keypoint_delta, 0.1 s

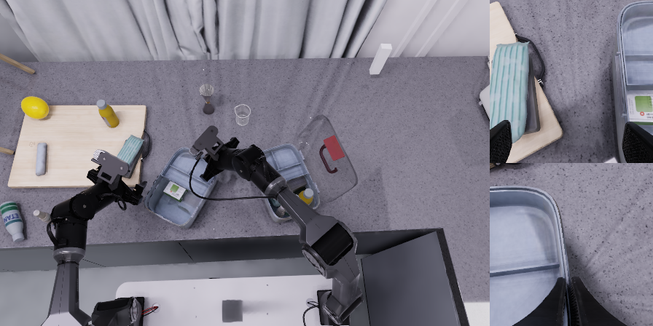R -71 921 394, -50 79 35, 58 1 81, 3. L -272 882 319, 24 76 61, 88 9 -46, 79. Camera 1013, 3 92 38, 100 -4 0

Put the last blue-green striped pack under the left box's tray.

R499501501506504500501504493 L450531514522469522510480520
